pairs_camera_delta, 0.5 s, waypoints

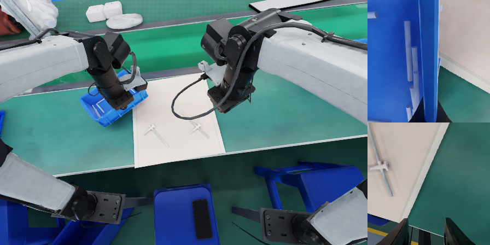R 119 -49 484, 4 34 94, 83 -53 16, 33. L -207 -56 567, -3 41 91, 68 68 -28, 4. Camera 556, -5 -41 -91

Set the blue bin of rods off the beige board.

R: position x=-64 y=+10 z=+40 rotation rx=-5.3 ry=-2.5 rz=-8.3 grip=-1 | L: position x=-35 y=-17 z=-6 rotation rx=+4.0 ry=-8.6 rz=-12.4 grip=-4
